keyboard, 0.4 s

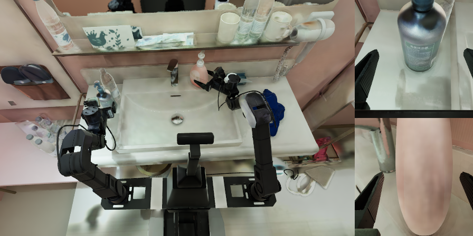R 118 750 702, -79 2 61, 61 1 79, 88. L -371 750 517, -20 34 92, 98 0 21, 97. Camera 879, -1 86 51, 100 1 0

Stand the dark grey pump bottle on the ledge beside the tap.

R> d50 r12 s41 L> a10 f20 w51 e1
